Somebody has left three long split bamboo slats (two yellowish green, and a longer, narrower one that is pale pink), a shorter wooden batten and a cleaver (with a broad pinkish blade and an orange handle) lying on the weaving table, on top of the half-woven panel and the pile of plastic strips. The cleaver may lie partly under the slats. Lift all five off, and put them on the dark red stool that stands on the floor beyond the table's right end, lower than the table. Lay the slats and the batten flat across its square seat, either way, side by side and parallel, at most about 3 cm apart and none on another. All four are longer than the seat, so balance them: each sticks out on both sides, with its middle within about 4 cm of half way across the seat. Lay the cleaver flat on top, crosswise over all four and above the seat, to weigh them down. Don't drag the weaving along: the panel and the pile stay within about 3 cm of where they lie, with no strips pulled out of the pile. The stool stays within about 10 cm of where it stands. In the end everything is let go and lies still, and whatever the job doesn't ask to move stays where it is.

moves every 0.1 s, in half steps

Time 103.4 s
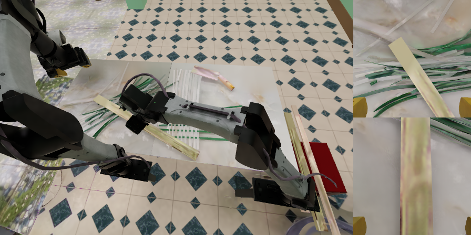C561 R447632324448580531552500586076 L399585353481590540590500543070

R503588503495500491500
R506574502495500491500
R508562501495500491500
R507556503497500492500
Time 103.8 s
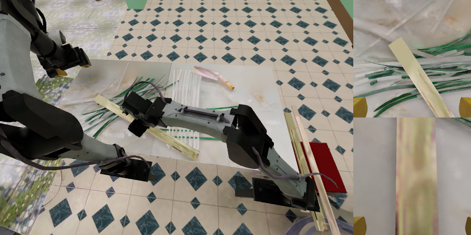C561 R447640324451582529551500586076 L399585353481590540590500543070

R506548502496500494500
R505540504
R505538504
R503534503497500497500
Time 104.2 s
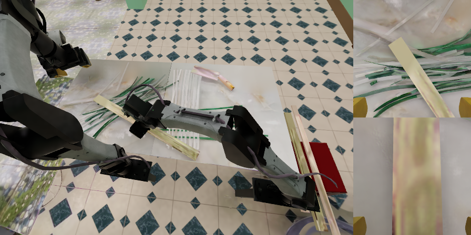C561 R447644324452583529551500586076 L399585353481590540590500543070

R506536502
R506532502
R505524504
R505518504
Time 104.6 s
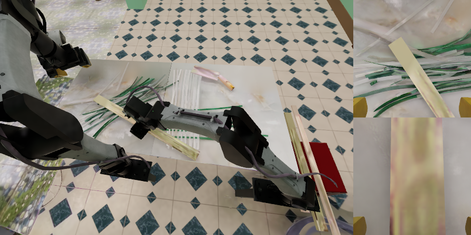C561 R447647324453583528551500586076 L399585353481590540590500543070

R505516504
R505516504
R505516504
R504516500
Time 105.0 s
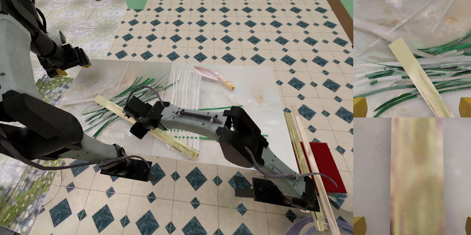C561 R446647325452583529551500586076 L399585353481590540590500543070

R505516498
R505514498
R503510497
R503510497
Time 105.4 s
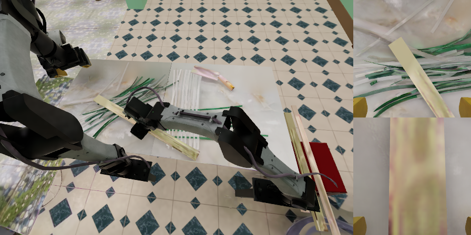C561 R447648324453583528551500586076 L399585353481590540590500543070

R503506499
R503504499
hold
hold
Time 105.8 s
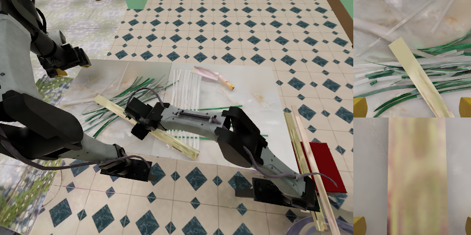C561 R447649324453584528551500586076 L399585353481590540590500543070

hold
hold
R500498500500500500460
R500498500500500500460
R500498500500500500460
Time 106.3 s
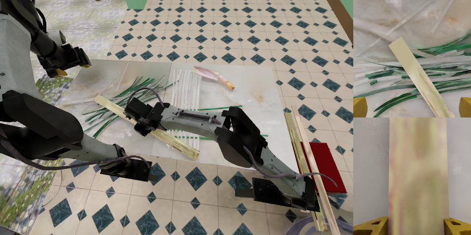C561 R447649324453584528551500586034 L399585353481590540590500543070

R500498500500500500464
R500498500500500500469
R499498502501500498470
R499498502501500498470
R491448505505500509490
R481400510510500519490
R489382511509500516490
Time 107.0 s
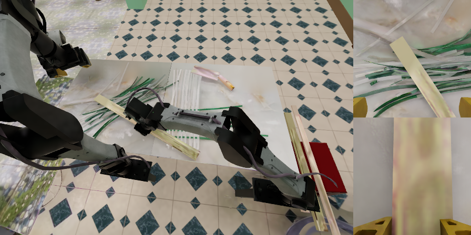C561 R447649324453584527551500586032 L399585353481590540590500543070

R498364510509500516490
R503368514506500513490
R502376518506500513490
R500384522506502513490
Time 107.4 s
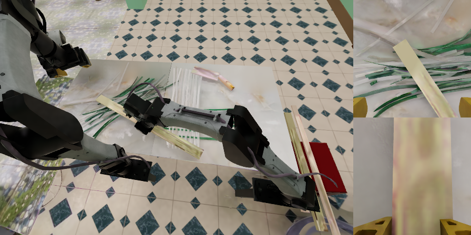C561 R450644324458587526551500586032 L399585353481590540590500543070

R500396522506502511490
R497404518506500511490
R495414517506500511490
R498424516505500510490
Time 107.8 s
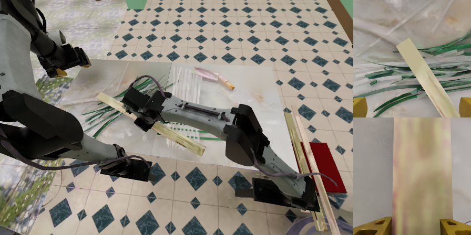C561 R452639325460588525551499586032 L399585353481590540590500543070

R496434516505500510490
R492440514505500510490
R489444513506500513490
R489450513506500513490
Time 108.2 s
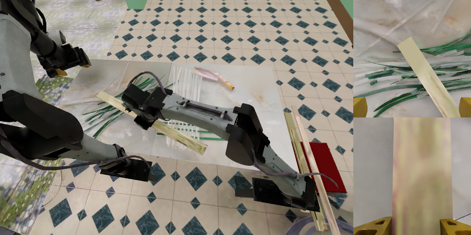C561 R453637325460588525551499586032 L399585353481590540590500543070

R489456511505500510490
R492456510505500510490
R490456509505500510490
R493466506503500508490
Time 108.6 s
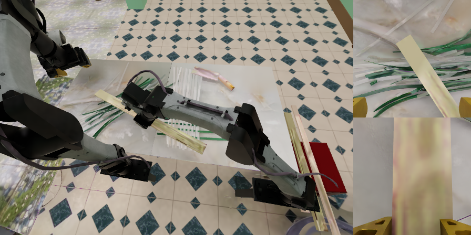C561 R452635326458587525551500586032 L399585353481590540590500543070

R494468504503500508490
R497474503502500505490
R497478501
R497478501
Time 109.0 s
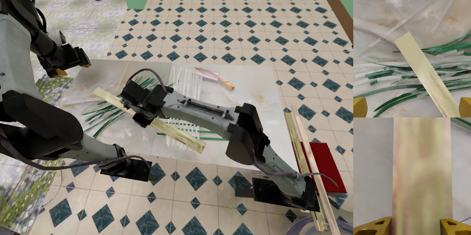C561 R451633327456586526551500586032 L399585353481590540590500543070

R500484500
R503490499
R505494498
R503492499
